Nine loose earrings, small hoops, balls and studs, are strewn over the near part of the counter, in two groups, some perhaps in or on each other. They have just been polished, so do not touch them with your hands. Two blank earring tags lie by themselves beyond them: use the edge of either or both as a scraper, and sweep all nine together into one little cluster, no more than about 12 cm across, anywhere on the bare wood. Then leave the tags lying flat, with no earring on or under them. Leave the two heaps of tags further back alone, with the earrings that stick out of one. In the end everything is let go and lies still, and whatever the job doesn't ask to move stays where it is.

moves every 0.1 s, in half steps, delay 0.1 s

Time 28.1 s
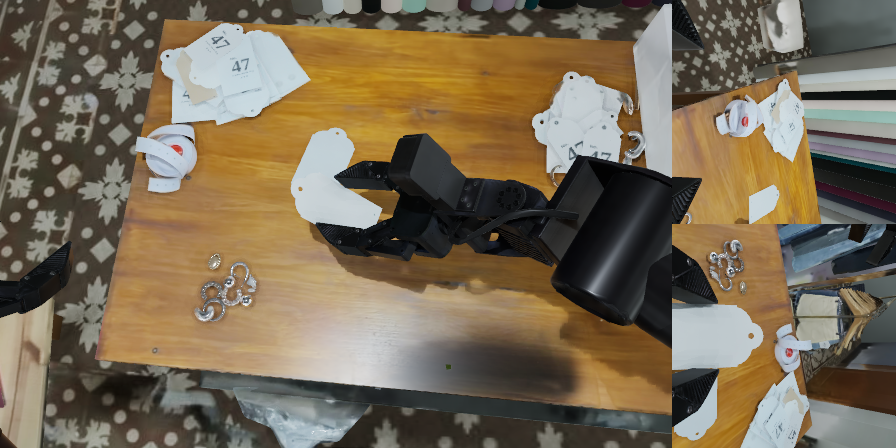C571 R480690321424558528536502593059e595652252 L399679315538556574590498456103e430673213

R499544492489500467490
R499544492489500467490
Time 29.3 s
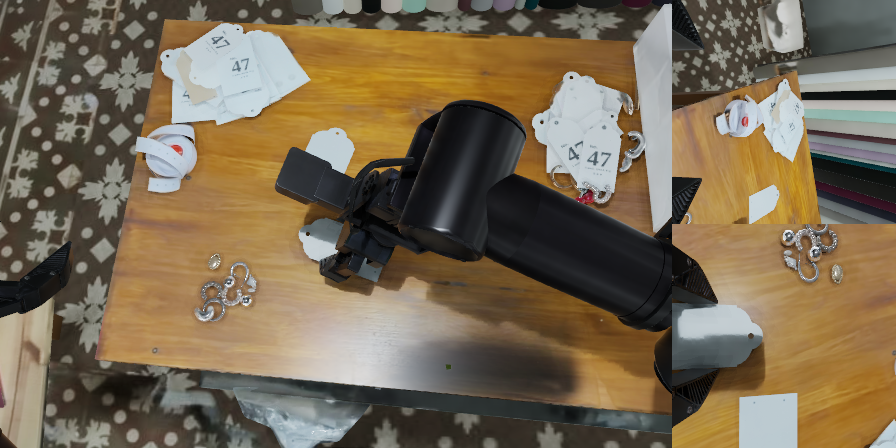C571 R480714316465593513537501593059e567645272 L399679315538556574590498456103e430673213

R504518501
R504518501500500498490e504484512
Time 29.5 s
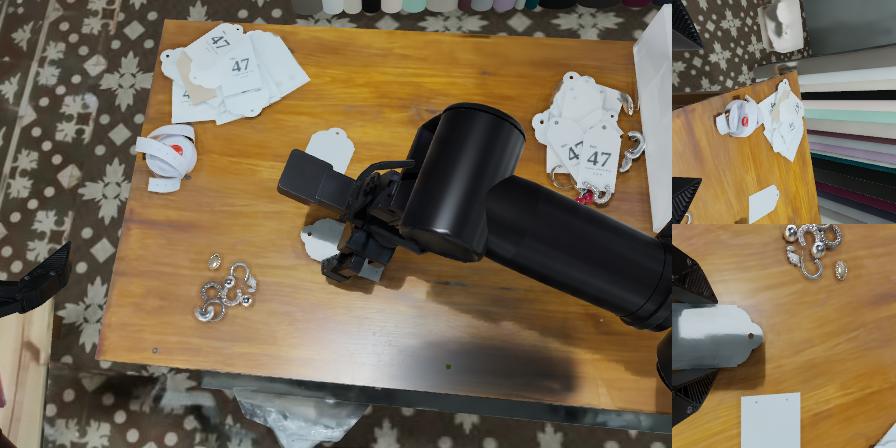C571 R481716316466593514537500593059e568645272 L399679315538556574590498456103e430673213

R504520499e504480513
R510512509
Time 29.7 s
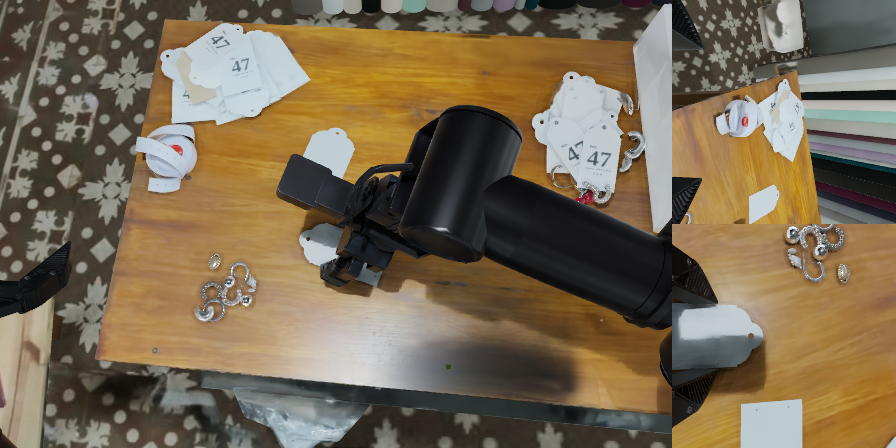C571 R480718315466593513537501593059e568644273 L399679315538556574590498456103e430673213

R507506505
R504502501
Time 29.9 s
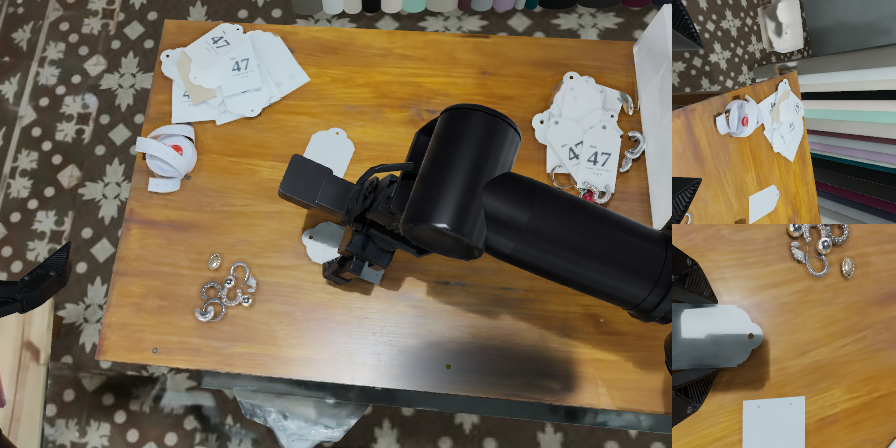C571 R481718316466593513537500593059e568643273 L399679315538556574590498456103e430673213

R505500503
R503500504
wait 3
R502500502500500498514
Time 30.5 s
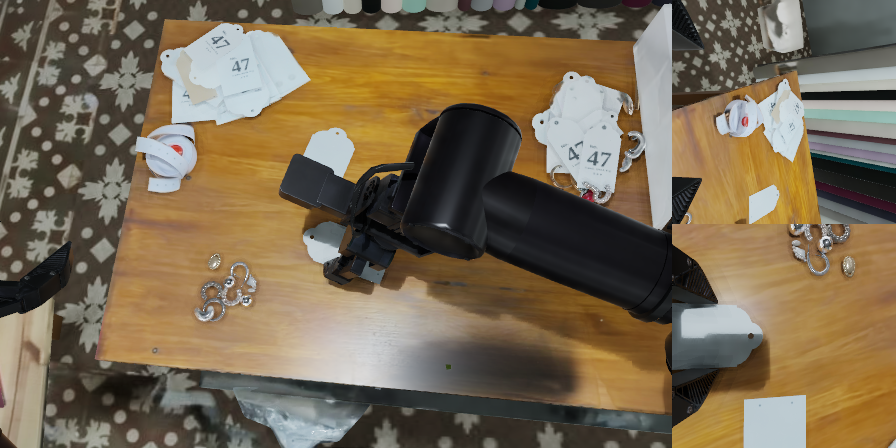C571 R481719316466593513537500593059e568643273 L399679315538556574590498456103e430673213

R502500500500500498513
R500500500500500500510
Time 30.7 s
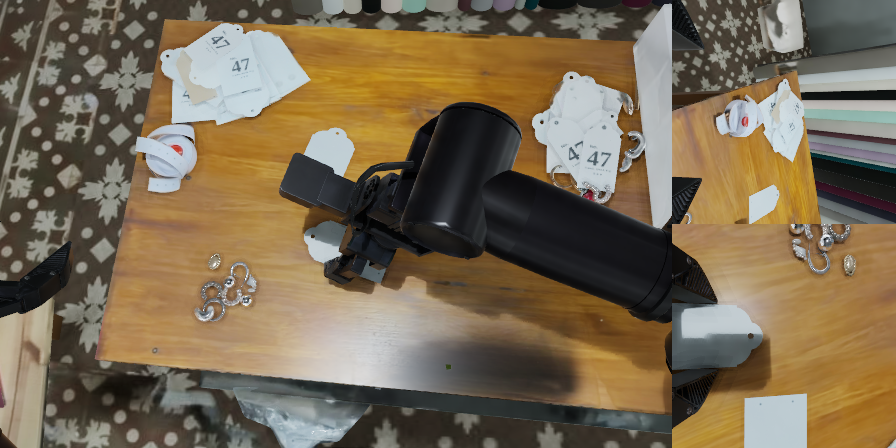C571 R481719316467593513537500593063e568643274 L399679315538556574590498456103e430673213

hold
hold
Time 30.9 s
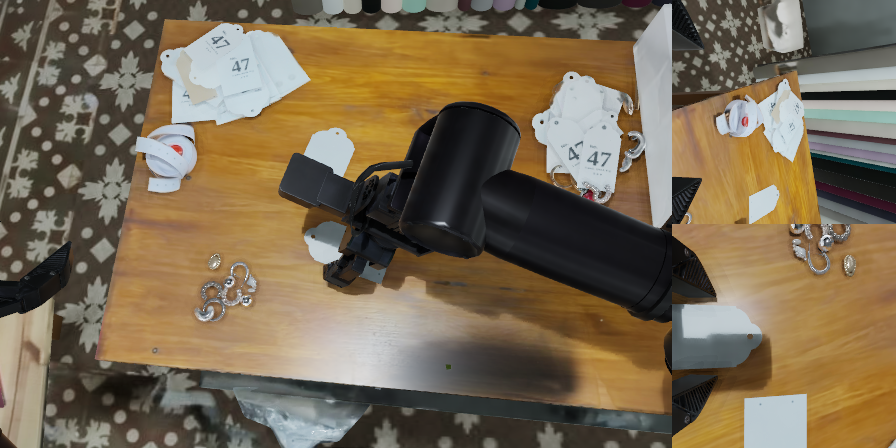C571 R481718316467593513537500593069e568643274 L399679315538556574590498456103e430673213

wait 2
R500490498500500500509
R500478498500500500509
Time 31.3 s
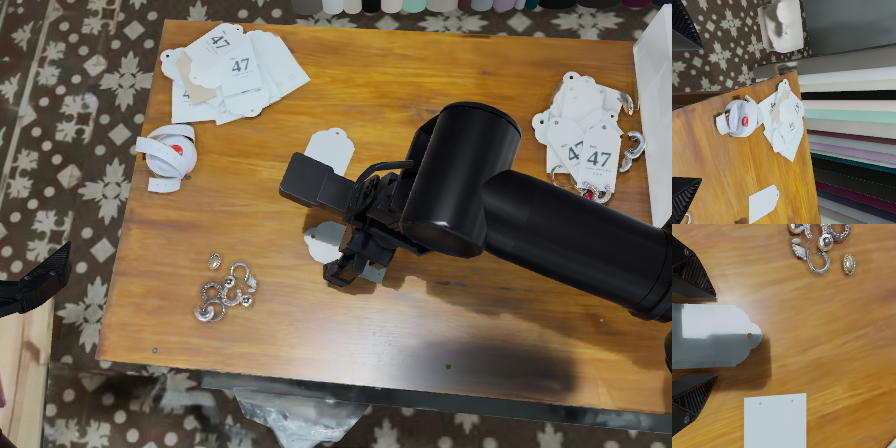C571 R481718316467593513537500593070e568643274 L399679315538556574590498456103e430673213

R508448499500500500521
R514424498500500500517e513470518
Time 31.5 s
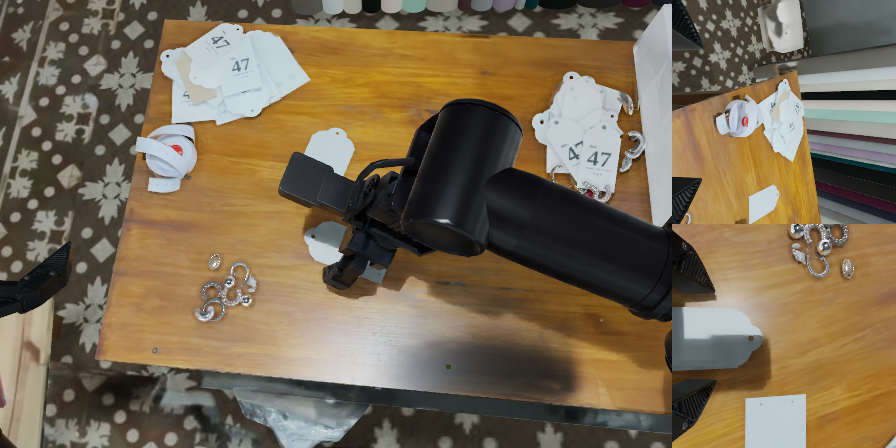C571 R482716315467594512537501593078e569642274 L399679315538556574590498456103e430673213

R526404498502500502523e525466518
R542396499504502499515
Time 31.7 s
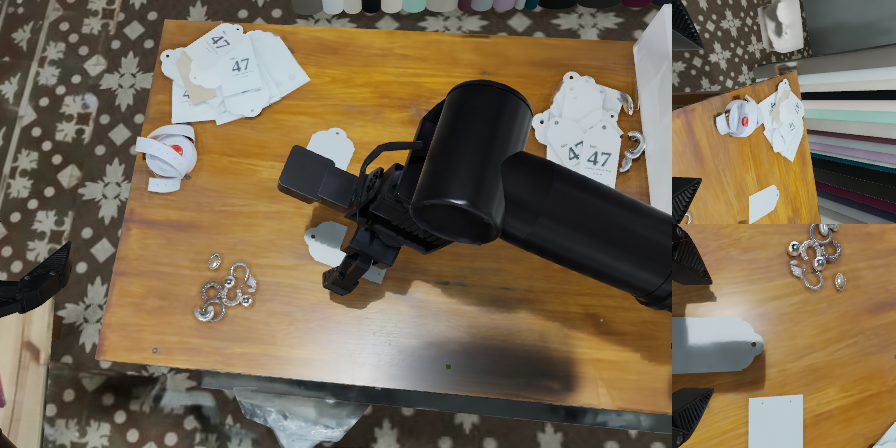C571 R483708313467594511536502593091e570640275 L399679315538556574590498456103e430673213

R546408495504502499510
R545424501
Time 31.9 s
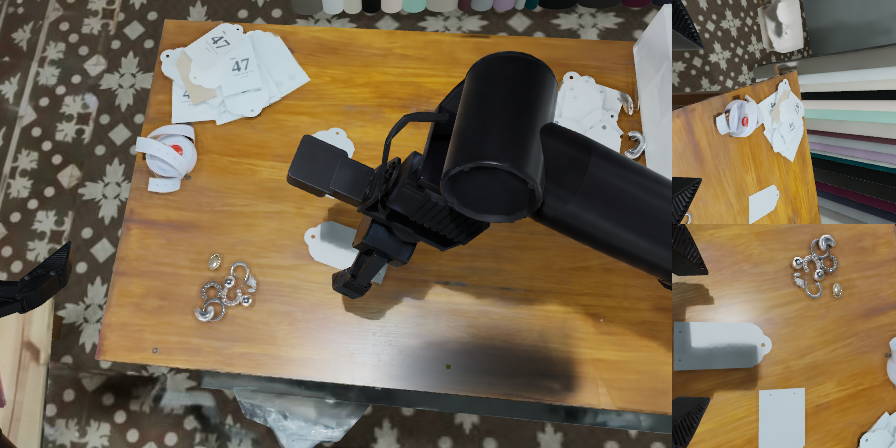C571 R487698311467594511537502593101e574636277 L399679315538556574590498456103e430673213

R531460505
R513486508e515482506
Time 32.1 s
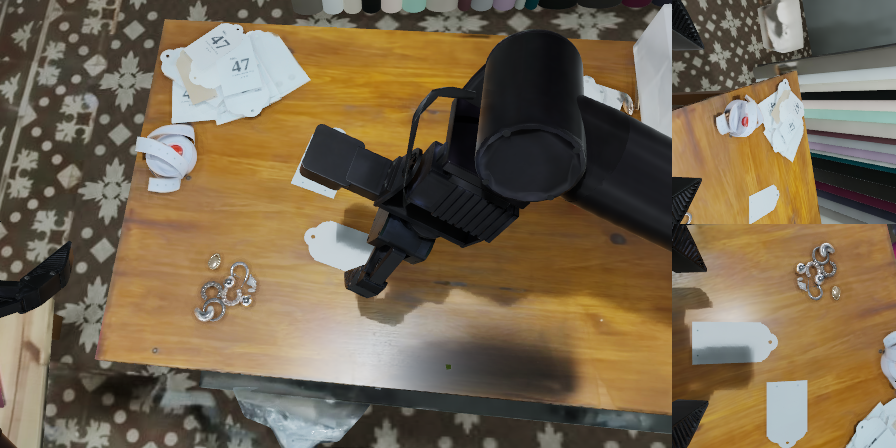C571 R491692311467594512537501593103e578632278 L399679315538556574590498456103e430673213

hold
hold
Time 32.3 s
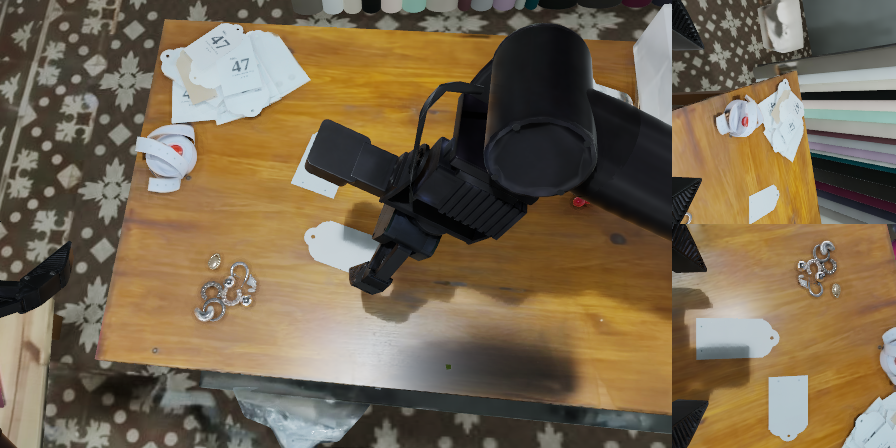C571 R492691311467594513537500593103e579630279 L399679315538556574590498456103e430673213

hold
hold
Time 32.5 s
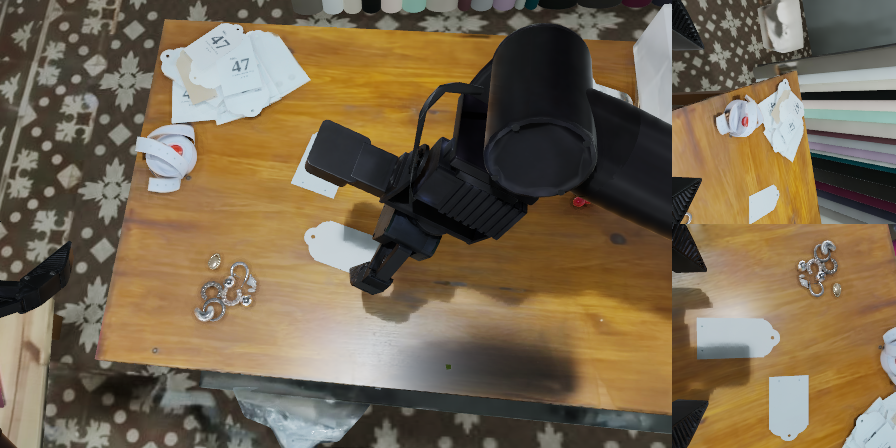C571 R492691311467594513537500593103e579630279 L399679315538556574590498456103e430673213

hold
hold
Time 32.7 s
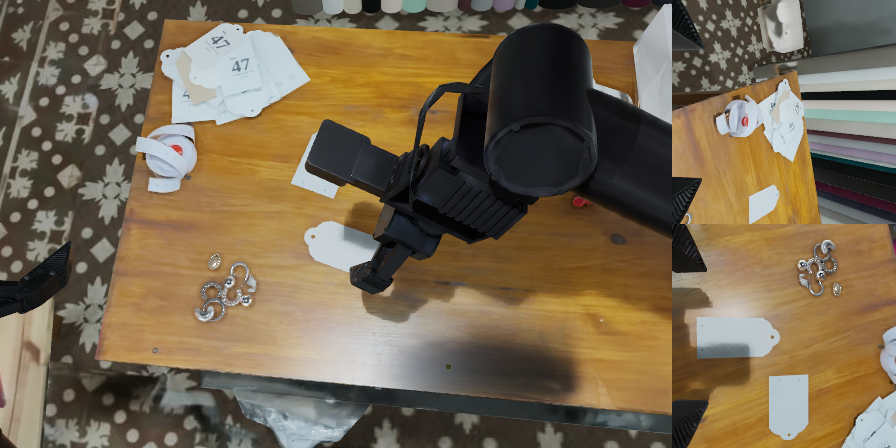C571 R492691312467594513537500593103e579630279 L399679315538556574590498456103e430673213

hold
hold
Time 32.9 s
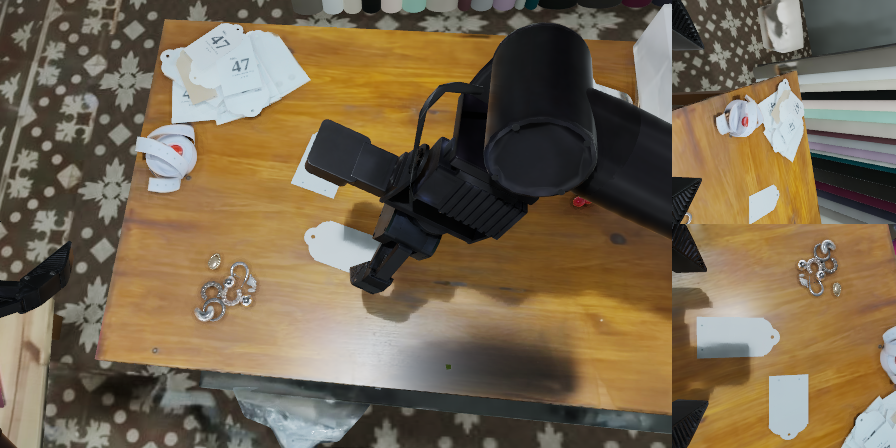C571 R492691312467594513537500593103e579630279 L399679315538556574590498456103e430673213

hold
hold
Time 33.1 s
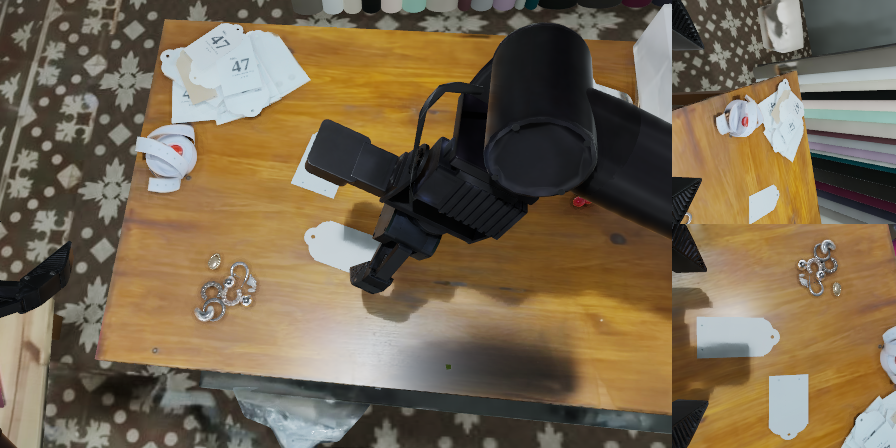C571 R492691312467594513537500593103e579630279 L399679315538556574590498456103e430673213

hold
hold
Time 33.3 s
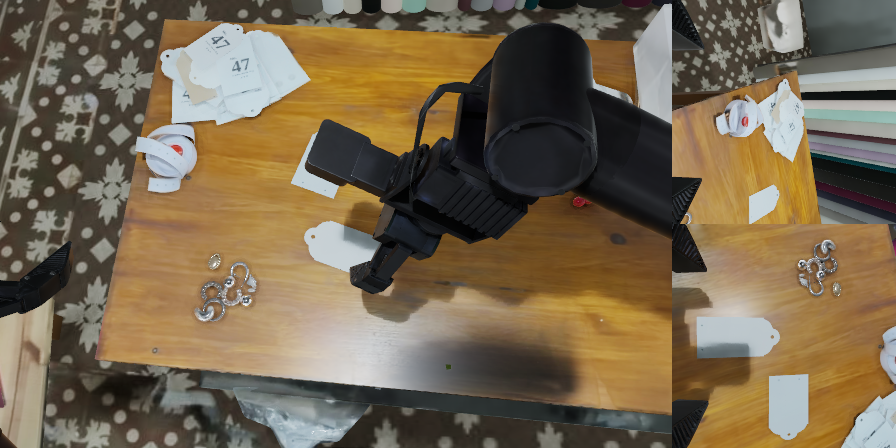C571 R492691312467594513537500593103e579630279 L399679315538556574590498456103e430673213

hold
hold
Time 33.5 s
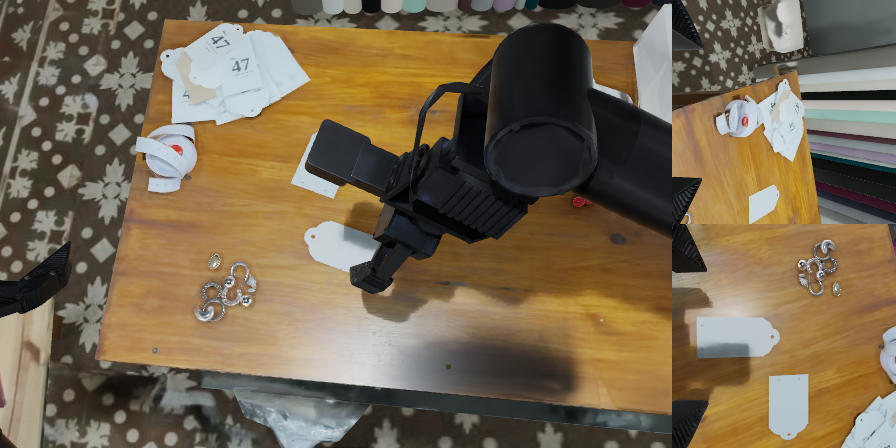C571 R492691312467594513537500593103e579630279 L399679315538556574590498456103e430673213

done
